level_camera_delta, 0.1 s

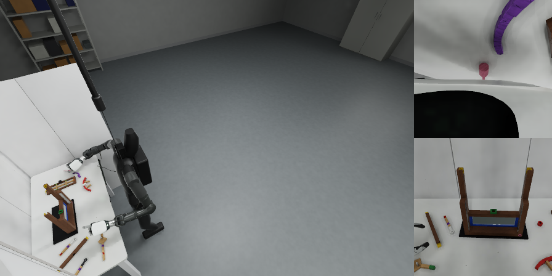R -1362 1650 1178, -71 70 5, -8 0 -100, 31, tips -60 126 174, -54 181 167, -41 122 106, -58 127 97, -85 124 93. L -878 1522 580, -88 44 17, -45 -68 -58, 52, tips -5 116 188, -5 188 182, 5 124 115, 24 130 113, 45 130 116. Camera 1692, 0 72 70, 100 0 0

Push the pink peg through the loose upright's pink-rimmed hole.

R496516501501500500507t500501500i500499500 L500500500500500500498t500500500i500500500
